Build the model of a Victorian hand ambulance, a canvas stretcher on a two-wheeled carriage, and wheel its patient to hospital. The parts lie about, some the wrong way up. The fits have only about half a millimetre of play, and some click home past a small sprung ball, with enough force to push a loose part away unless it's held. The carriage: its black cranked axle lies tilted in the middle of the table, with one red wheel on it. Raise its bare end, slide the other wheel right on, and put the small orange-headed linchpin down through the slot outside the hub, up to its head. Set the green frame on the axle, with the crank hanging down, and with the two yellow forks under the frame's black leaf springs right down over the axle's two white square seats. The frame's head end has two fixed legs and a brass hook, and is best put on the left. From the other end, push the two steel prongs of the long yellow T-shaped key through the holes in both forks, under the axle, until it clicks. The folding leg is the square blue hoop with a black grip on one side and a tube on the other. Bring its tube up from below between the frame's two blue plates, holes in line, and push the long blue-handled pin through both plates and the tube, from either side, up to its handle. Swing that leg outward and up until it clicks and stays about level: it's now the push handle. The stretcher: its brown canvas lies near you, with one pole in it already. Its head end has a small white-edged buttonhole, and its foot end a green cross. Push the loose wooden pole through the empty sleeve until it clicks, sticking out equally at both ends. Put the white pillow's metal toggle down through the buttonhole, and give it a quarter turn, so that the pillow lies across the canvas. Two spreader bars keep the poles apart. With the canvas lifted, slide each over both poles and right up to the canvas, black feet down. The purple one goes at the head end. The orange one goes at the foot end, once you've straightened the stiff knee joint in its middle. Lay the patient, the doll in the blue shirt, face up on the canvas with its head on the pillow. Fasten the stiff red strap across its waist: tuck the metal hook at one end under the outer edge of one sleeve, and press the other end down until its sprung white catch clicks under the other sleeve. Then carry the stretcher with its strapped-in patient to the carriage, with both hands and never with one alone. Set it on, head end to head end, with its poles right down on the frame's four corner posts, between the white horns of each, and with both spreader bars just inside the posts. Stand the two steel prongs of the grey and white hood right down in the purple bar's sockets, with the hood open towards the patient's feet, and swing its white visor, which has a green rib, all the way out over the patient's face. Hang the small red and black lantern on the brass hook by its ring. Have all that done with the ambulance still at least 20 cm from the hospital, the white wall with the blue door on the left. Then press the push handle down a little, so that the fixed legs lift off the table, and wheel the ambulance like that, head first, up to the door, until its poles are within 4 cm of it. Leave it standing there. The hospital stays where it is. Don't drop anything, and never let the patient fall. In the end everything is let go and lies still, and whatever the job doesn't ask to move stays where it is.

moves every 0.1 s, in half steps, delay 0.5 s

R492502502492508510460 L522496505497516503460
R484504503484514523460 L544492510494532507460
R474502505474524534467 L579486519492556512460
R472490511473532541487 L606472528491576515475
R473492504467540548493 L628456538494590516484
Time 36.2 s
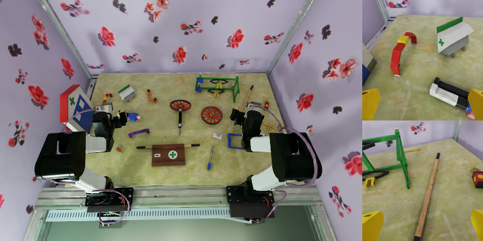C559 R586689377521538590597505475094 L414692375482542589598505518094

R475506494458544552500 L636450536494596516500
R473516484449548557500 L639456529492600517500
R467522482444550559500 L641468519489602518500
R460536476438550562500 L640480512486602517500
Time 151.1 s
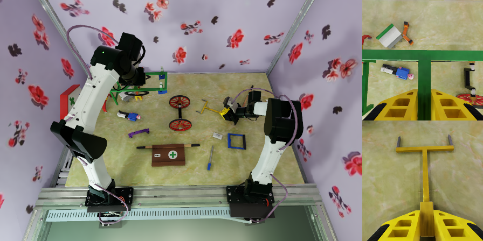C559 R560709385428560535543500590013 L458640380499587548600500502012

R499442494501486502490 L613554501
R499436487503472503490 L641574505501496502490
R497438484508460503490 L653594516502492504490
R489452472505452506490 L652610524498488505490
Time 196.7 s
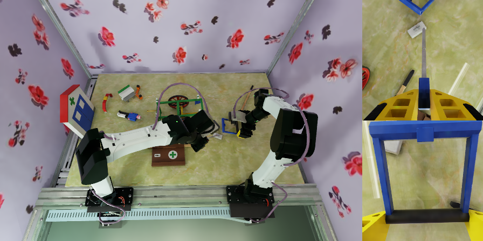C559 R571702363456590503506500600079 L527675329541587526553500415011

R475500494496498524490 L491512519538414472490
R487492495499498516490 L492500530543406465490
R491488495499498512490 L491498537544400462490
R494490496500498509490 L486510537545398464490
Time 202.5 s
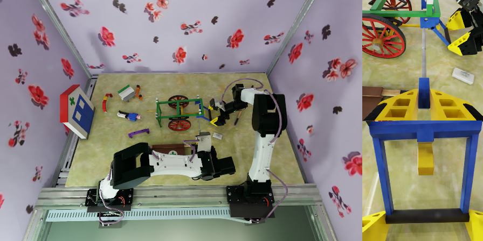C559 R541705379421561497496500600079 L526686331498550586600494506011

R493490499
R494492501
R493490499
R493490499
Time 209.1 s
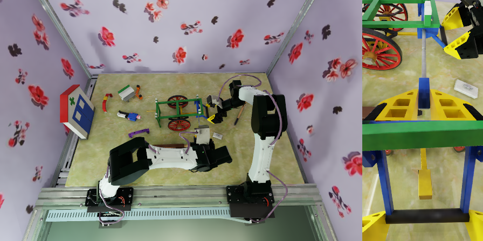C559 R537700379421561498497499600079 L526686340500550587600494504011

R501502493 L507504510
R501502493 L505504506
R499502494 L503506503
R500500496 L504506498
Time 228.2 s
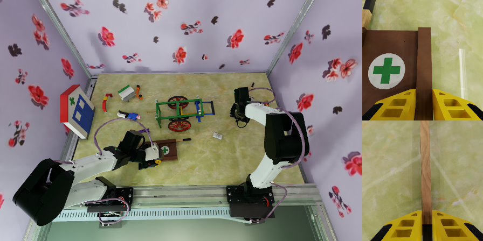C559 R582696380523587544588501452009 L473705318568573511514502401017

R451444399494406496491 L468482484500522491490
R446466397494400496491 L492482482500518491490
R443484396494398496491 L505482482500514491490
R442490397497396497491 L508482488498508490490
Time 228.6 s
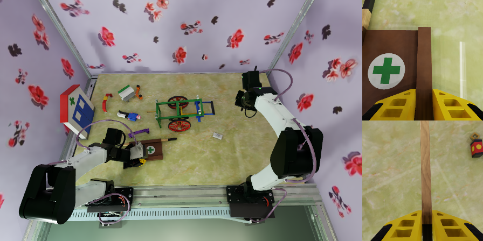C559 R578670374513586550596502472009 L456707319566574510513501401017

R439492396499396498491 L507482492498506490490
R438494394500394500491 L508482494496504491490
R437498392500394500491 L507482497496502491490
R438504390499394503491 L506484499498500492490
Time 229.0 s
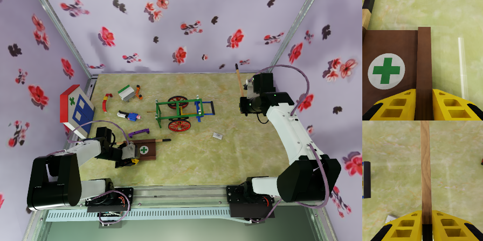C559 R572664361492586550599500517009 L452707317567574506507502400017

R437512388499394503491 L505490497497500493490
R438518385497394503491 L504496498
R440526384498396505491
R439534383498396505491
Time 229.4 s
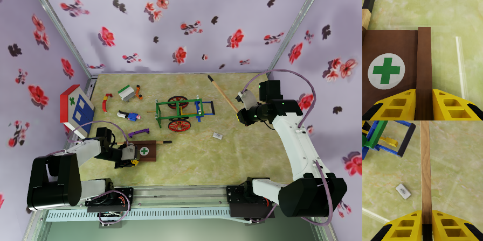C559 R566663350473587542582498556009 L452706317568573504504502400017

R442566388499402507491
R447592395499410507491
R465624424499438507491
R477638464506464508491
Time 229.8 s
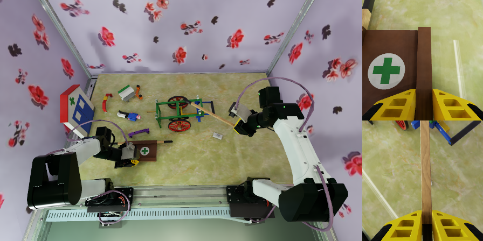C559 R558668336457588521541498591009 L453705316570571503504500400017

R483624497511482510491
R482606513513490509491
R472568522516494510491
R465546519516496510491
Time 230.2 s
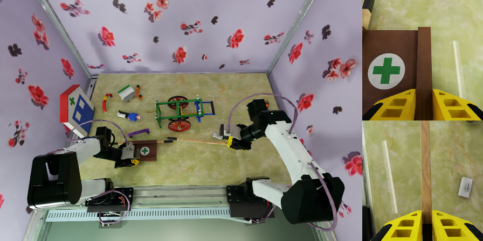C559 R553683321454589498504505600009 L453704316570571503504500400017

R458522513511498510491
R457512507506502508491
R458504500502504508491
R462502493497504508491
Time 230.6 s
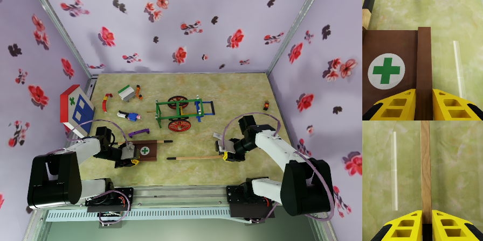C559 R552703319454588496496503600009 L453704316570571503504500400017

R473502490494506507491
R484500490494506505491
R491500489494506505491
R491500486493504503491
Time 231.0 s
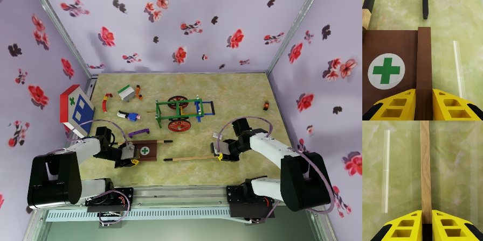C559 R547706322452588500494497600009 L453704316570571503504500400017

R491500486493502503491
R491500484493500503491
R493500485495500504491
R495500489
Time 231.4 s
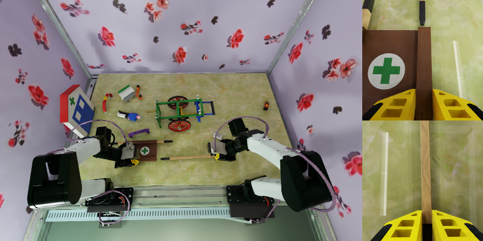C559 R545706322452587500495497600009 L453704316570571503504500400017

R497500493
R497496499
R498496501
hold
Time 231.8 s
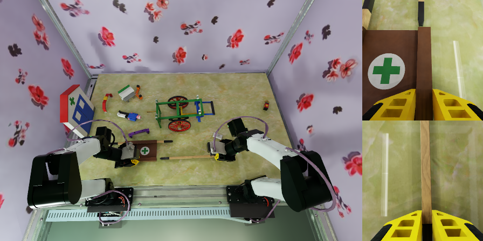C559 R544706321451587499496498600009 L453704316570571503504500400017

hold
hold
hold
L504502498
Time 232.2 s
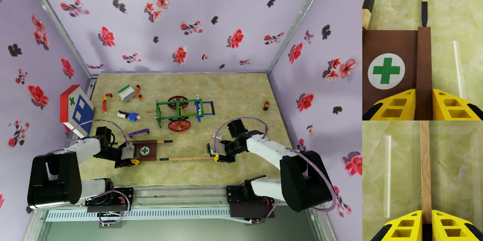C559 R544706320450587498496500600009 L453704316570571503504501400017

L510504498
L514506496
L517508494
L513508490
L509508487
L506508484
L506508484
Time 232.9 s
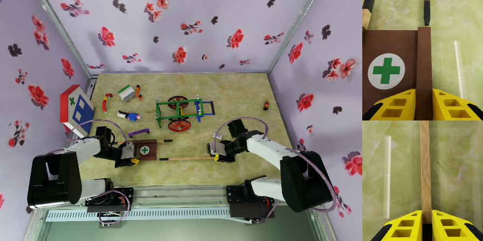C559 R544706320450586498496499600009 L454705318570571504505501400017

L506506484
L505506482
L502504486
L501502493
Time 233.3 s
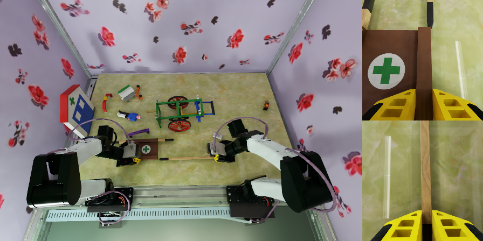C559 R544706320450586498496499600009 L455705318570571505505501400017

hold
hold
hold
hold
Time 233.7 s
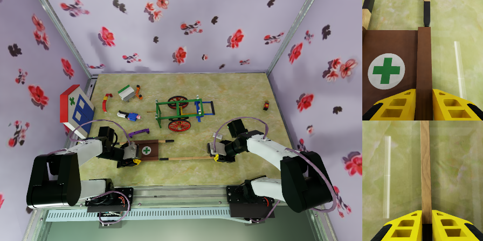C559 R544706320450586498496499600009 L455706316570571504505501400017

hold
L503498501
L507498501
L509498500
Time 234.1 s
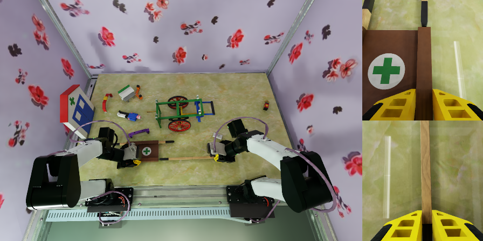C559 R544706320450586498496499600009 L455706316570571504505501400017

L509498500
L505498502
hold
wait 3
L503500503
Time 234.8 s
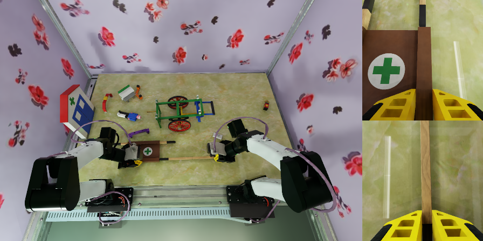C559 R544706320450586498496499600009 L457705316570571503504501400017

L508500503
L507500501
hold
hold
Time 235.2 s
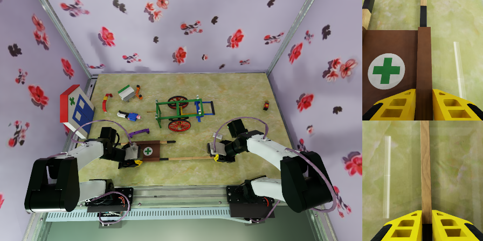C559 R544706320450586498496499600009 L457705316570571504505501400017

hold
hold
L503500501
L507500501
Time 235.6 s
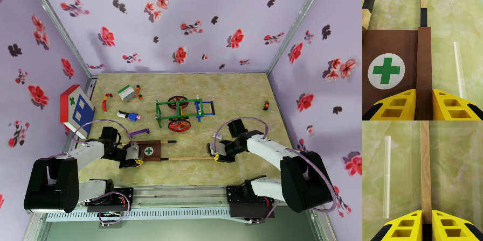C559 R544706320450586498496499600009 L458705316570571504504501400017

L512500501
L514500502
L508500503
hold
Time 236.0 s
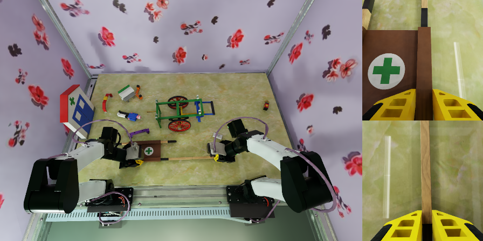C559 R544706320450586498496499600009 L458705316570571504505501400017

hold
hold
R493500499499502498508 L500500500500500500508
R485500496 L499500498
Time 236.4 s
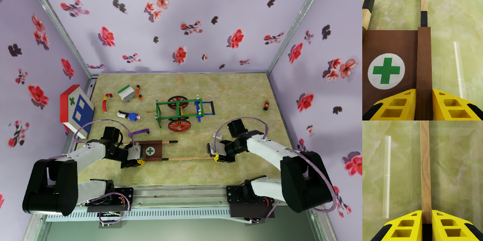C559 R544706320450586498495499600009 L460705316570571503504501400017

R478500495
R476502496498502501500
R476502496
R473502495
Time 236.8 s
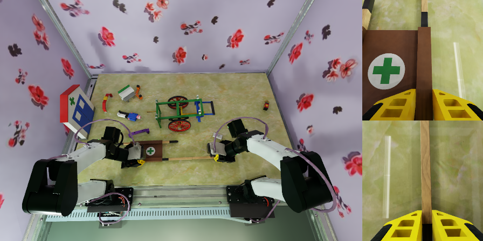C559 R544706320450586498496499600009 L460705316570571503505500400017

R467504495
R463504497
R462504500
R462506500
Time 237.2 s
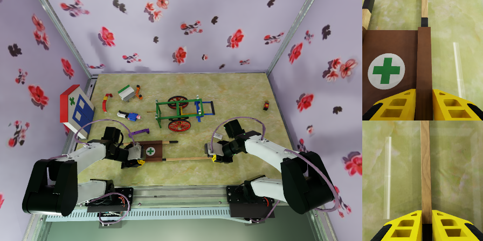C559 R540706319450587498496500600010 L460705316570571503505500400017

R456504500
R446498503 L504496500
R430492506500500509500 L507494501
R412486510502498514500 L509490505501500493500
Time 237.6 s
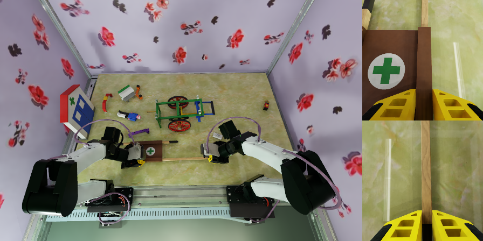C559 R536706319450587499497500600010 L460705316569572503505500400017

R397480515502498519500 L511488506502500490500
R385472518503498525500 L513486505501498488500
R400480513500500520500 L508492507501498493500
R411486508500502515500 L503496505
